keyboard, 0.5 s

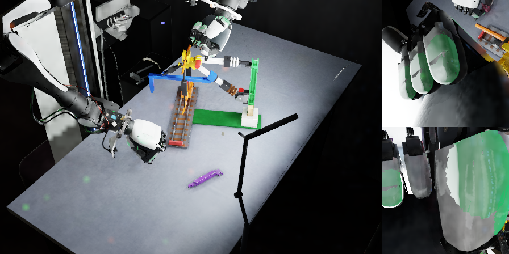R -137 1030 935, 13 86 49, -97 1 23, 13, tips 34 91 71, 35 53 75, 22 75 8, 38 73 -4, 53 71 -16. L 42 674 1014, 1 -17 -99, -35 92 -17, 28, tips 27 -100 79, 26 -46 81, 19 -74 16, 36 -73 4, 52 -73 -7. Camera 1044, 0 70 71, 100 0 0

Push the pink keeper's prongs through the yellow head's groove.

R> r35 s1 i2 e1 x12 L> a5 r1 w6 i4 q1 j10 z23 thumb -1 -7 1 index 0 7 2
